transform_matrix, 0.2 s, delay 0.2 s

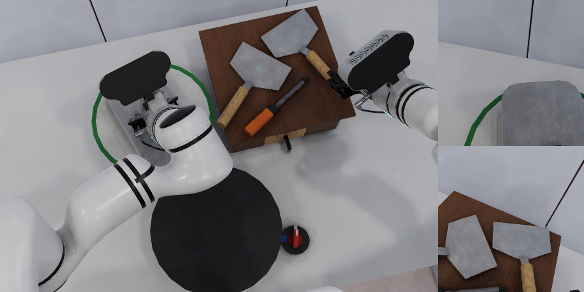R 466 -284 207, 69 7 -72, 36 -90 26, 41. L 485 49 167, 51 14 -85, 28 -96 1, 37. Camera 109 27 1024, 32 -8 -94, -25 -97 0
right matrix: 0.631 0.362 0.686 0.466 0.438 -0.896 0.070 -0.284 0.640 0.256 -0.724 0.207; gripper: 0.041
left matrix: 0.810 0.280 0.515 0.485 0.241 -0.960 0.143 0.049 0.534 0.008 -0.845 0.167; gripper: 0.037

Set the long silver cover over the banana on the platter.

right matrix: 0.630 0.362 0.687 0.466 0.438 -0.896 0.071 -0.283 0.641 0.256 -0.724 0.207; gripper: 0.042
left matrix: 0.812 0.280 0.512 0.482 0.241 -0.960 0.143 0.050 0.531 0.007 -0.847 0.172; gripper: 0.038
